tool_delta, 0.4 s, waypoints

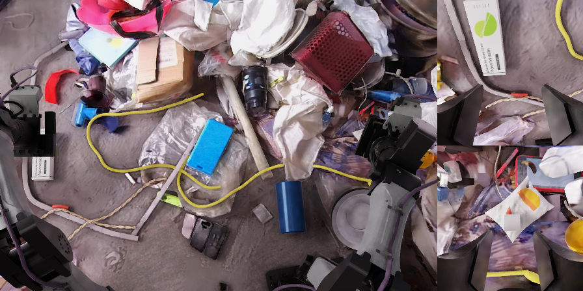R 376 920 297, 17 68 72, 97 0 -23, 52. L -424 912 270, 1 96 28, 100 -1 -1, 74. Camera 1040, 0 96 30, 100 0 0

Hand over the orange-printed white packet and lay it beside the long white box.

R487499528499504502501 L500500500500500500501
